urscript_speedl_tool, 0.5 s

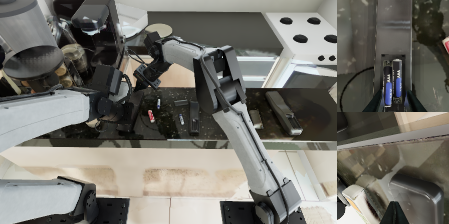R -135 515 529, -67 74 -4, 70 61 -36, 0. L -156 490 379, 7 85 52, 99 1 -14, 20. Camera 550, -1 78 62, 100 1 0

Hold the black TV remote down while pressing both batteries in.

speedl(in_tool([0.005, 0.011, 0.013, 0.00, 0.00, 0.00]), a=5) # right
rq_move(255) # right
speedl(in_tool([-0.023, -0.001, -0.013, 0.00, 0.00, 0.00]), a=5) # left
rq_move(205) # left
